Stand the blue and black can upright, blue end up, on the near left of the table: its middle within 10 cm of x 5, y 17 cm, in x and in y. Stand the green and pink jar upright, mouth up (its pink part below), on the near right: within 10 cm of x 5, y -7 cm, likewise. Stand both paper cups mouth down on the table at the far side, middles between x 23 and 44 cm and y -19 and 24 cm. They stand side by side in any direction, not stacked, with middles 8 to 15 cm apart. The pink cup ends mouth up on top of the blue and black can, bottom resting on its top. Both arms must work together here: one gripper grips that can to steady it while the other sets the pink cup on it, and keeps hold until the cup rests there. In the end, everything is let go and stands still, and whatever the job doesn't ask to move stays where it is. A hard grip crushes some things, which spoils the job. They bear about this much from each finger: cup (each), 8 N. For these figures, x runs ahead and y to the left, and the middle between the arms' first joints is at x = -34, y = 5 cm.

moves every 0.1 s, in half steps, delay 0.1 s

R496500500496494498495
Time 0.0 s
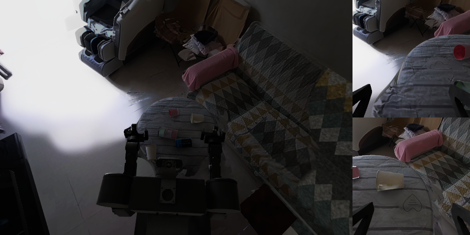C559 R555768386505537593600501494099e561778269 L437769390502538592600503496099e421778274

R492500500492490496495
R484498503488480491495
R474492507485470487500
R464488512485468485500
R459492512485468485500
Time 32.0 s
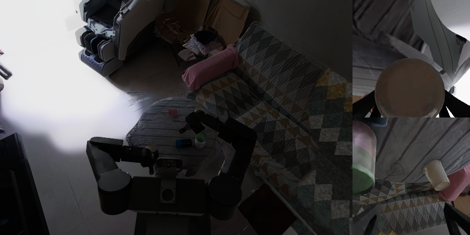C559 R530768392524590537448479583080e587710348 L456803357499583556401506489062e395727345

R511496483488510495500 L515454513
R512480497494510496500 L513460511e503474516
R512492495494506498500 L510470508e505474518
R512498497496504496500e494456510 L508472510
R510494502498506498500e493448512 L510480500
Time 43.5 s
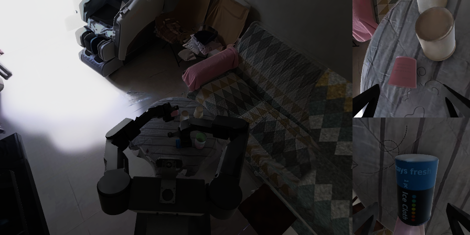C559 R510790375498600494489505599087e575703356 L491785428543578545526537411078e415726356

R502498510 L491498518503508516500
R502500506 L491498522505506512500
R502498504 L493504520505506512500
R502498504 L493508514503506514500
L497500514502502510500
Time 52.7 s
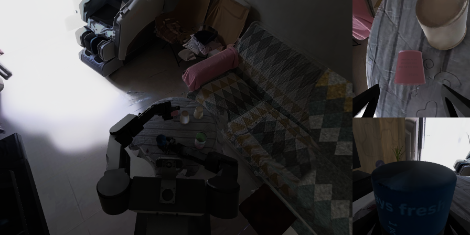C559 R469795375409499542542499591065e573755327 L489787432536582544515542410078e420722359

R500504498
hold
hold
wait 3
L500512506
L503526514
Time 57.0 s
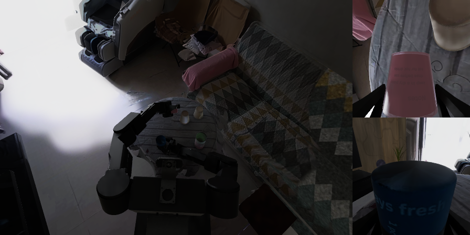C559 R469796375409499542542499591065e572755327 L490789436536582544514542411062e426720361

hold
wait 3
L498498498504506504500
L498496498508512508500
L496488492517520513500
L495484488523528517500
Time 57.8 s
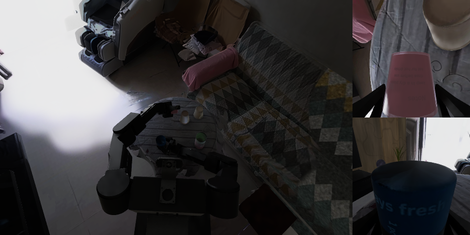C559 R469796375409499542542499591065e572755327 L489789435536581546506548412062e423720361

L497476480523532517500
L497468478523532519500
L499456478525532517500
L501452476527532517500
L498454466525534517500
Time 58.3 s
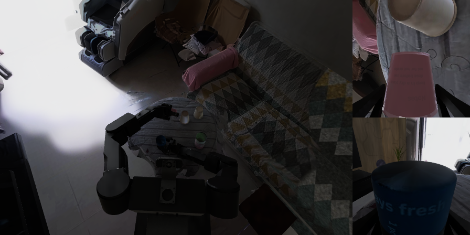C559 R469796375409499542542499591065e572755327 L487784429536577553476563426062e415716360

L498454460523534517500
L496452458525532517500
L496452454525532517500
L496456446523534517500
L496454446523534517500
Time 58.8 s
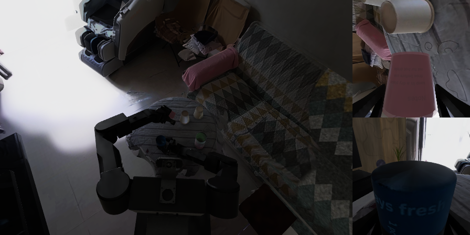C559 R469796375409499542542499591065e572755327 L485775419540571558449570450062e404710357

L494454446525532517500
L493456442525532517500e459470486
L491462438523532517500
L491464438521532517500
L491464440523534519500
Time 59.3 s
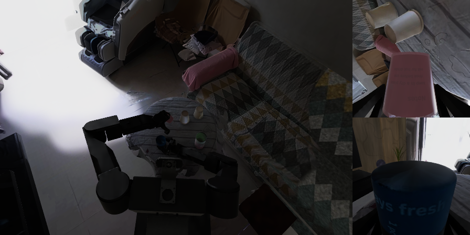C559 R469796375409499542542499591065e572755327 L481766406545565561429567481062e394703354

L491464442523532517500
L489472440521532517500
L487478441521532517500
L487480445521530517500
L487484445523530519500
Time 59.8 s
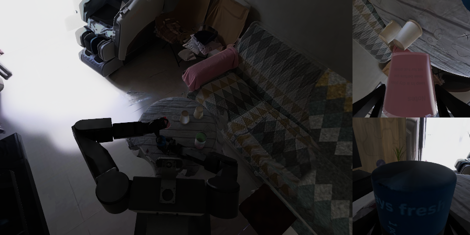C559 R469796375409499542542499591065e572755327 L478760393552560561418556515062e388695350

L490488448523530519500
L490494448519530517500
L488498455521530517500
L488502459521530519500
L488508462519528519500e488494491
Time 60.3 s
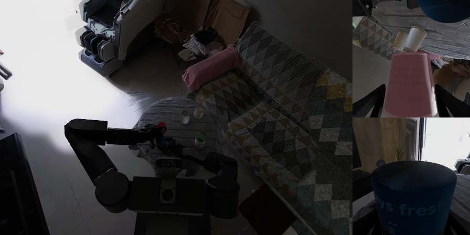C559 R469796375409499542542499591065e572755327 L476758382559556558419536547062e385690348

L490510466521528517500e485502489
L487520471519526515500
L488532466517528519500
L489532478519528521500e494512494
L493524488521528519500e490516492
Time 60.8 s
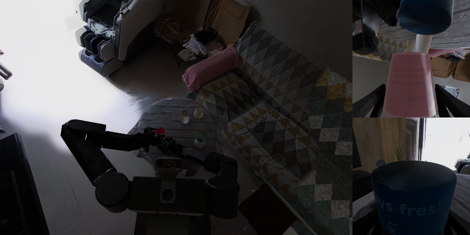C559 R469796375409499542542499591065e572755327 L475762374566554552434511574062e383690347

L488534497515516511500
L486540503511510512500
L488534505506506510500
L494528504e485538485
L500524504e481548481
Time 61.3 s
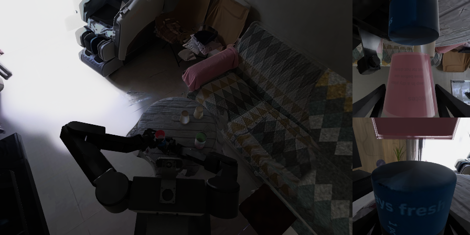C559 R469796375409499542542499591065e572755327 L475767373568554549443499582062e382693346

L494524506498494498500
L489516515
L495510514
L496516510e491526488
L498518508e491530486
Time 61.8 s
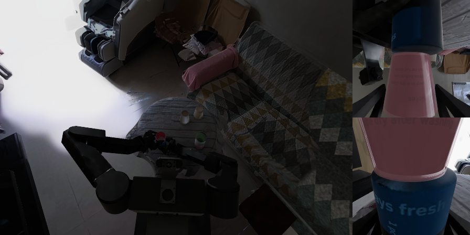C559 R469796375409499542542499591065e572755327 L475771373568554549442500581062e381699344

L492514508
L489506513
L490504510
L492504508
L492504508
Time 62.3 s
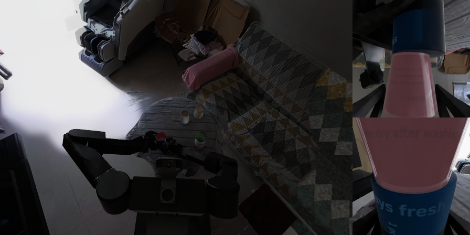C559 R469796375409499542542499591065e572755327 L475772372569554549441501581062e380703343

L492504508
L494504506
L494504504
L496504504
L496502504
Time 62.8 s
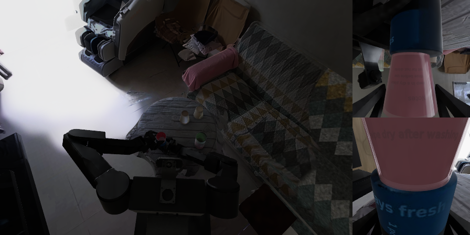C559 R469796375409499542542499591065e572755327 L475772373568554550441501581062e380703343

hold
hold
hold
hold
L500500500500500500522
L500500500500500500522
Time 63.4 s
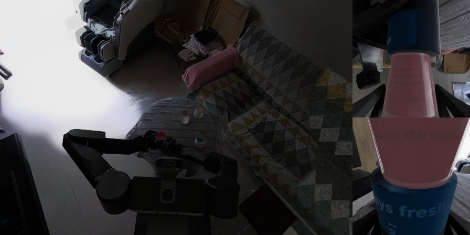C559 R469796375409499542542499591065e572755327 L474772374567554550440500580070e380702343

L504498496500502500513
L506496494
L508498494
L506498494
L506498494
L504498496
L504498496
L496488490
L489480486
L473466483e462486464
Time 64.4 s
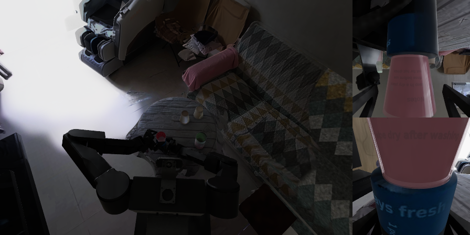C559 R469796375409499542542499591065e572755327 L473771372568555549441500581083e378701340

L465458482e454480454
L461448480
L465450472
R500500500502500502522 L473440477502500498517
R500500500502500502522 L479440481502498498517
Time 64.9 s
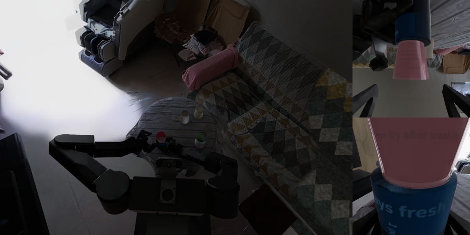C559 R469796375409498542542499591073e572755327 L464762366567556549441500580090e369696331

R500504500500500498513 L487446481502500496510
R504504502 L491454480
R516498497 L491474488
R526496491 L496488492
R543488482 L496494498
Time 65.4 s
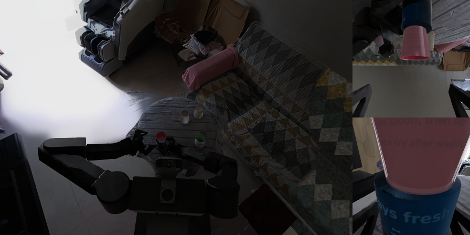C559 R468794374409497541541499591086e574755326 L462755362568555549441501581099e364691325

R561490477 L496496500
R569490471 L498496502
R565484469 L498498502
R557476467500502502514
R553468470500502502514
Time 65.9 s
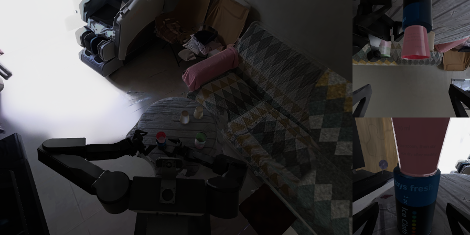C559 R482791368409498541541499591092e586752321 L462754362568555549441501581099e364691325

R546466464500500500508
R540468466
R535472470e540492462
R529482473e532496464
R527488479
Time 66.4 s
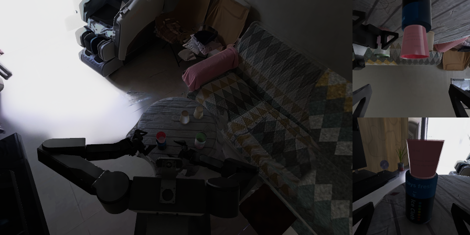C559 R489785360409498541541499591099e596749315 L462754362568554549441500581099e364691325

R523494481
R521496485
R519496487
R518498491
R518500491
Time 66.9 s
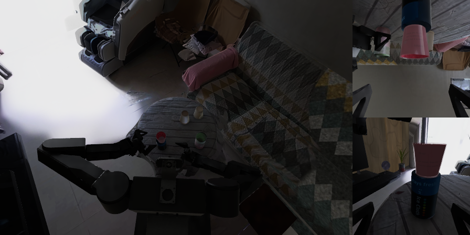C559 R492784356409498540541499591099e599748311 L462754362568554549441500581099e364691325

R520504489
R522504489
R518504493
R512502495
R508502498
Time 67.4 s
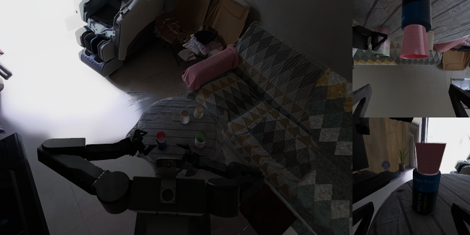C559 R493785355409498541541499591099e600748310 L462754362568554549441500581099e364691325

R508502498
R508502498
R508502498
R508500498
R506500500
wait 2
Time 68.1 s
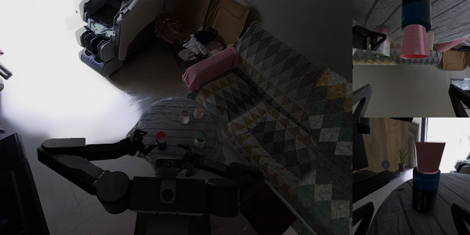C559 R494785354409499541541499591099e601747309 L462754362568554549441500581099e364691325

hold
hold
hold
hold
hold
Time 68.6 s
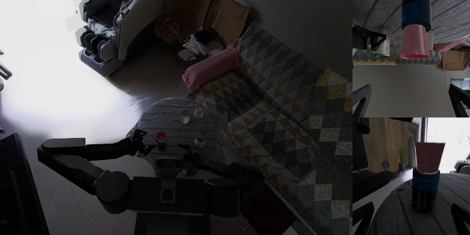C559 R494785355409499541541499591099e601747309 L462754362568554549441500581099e364691325

hold
hold
hold
hold
hold
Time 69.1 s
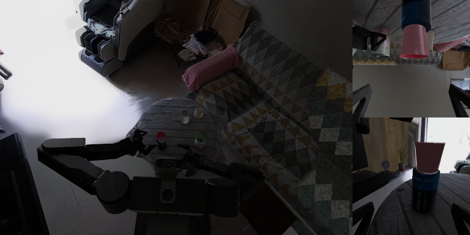C559 R494785355409499541541499591099e601747309 L462754362568554549441500581099e364691325

done
